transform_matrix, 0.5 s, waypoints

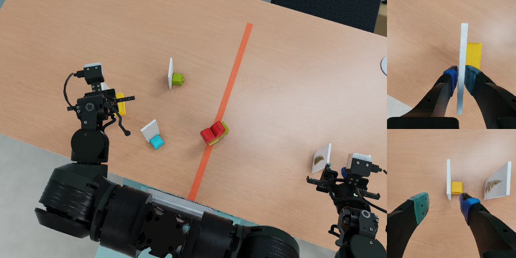R 261 -328 173, 69 9 -72, 8 -100 -4, 34. L 262 296 139, 38 24 -89, 48 -87 -3, 5. Camera 21 -35 1050, 25 8 -96, 31 -95 0
right matrix: 0.719 0.081 0.690 0.261 0.030 -0.996 0.085 -0.328 0.695 -0.041 -0.718 0.173; gripper: 0.034
left matrix: 0.788 0.484 0.381 0.262 0.423 -0.875 0.237 0.296 0.448 -0.026 -0.894 0.139; gripper: 0.005

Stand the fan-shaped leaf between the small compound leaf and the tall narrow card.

right gripper: 0.035
left matrix: 0.886 -0.088 0.456 0.314 -0.094 -0.995 -0.009 0.190 0.454 -0.035 -0.890 0.121; gripper: 0.000
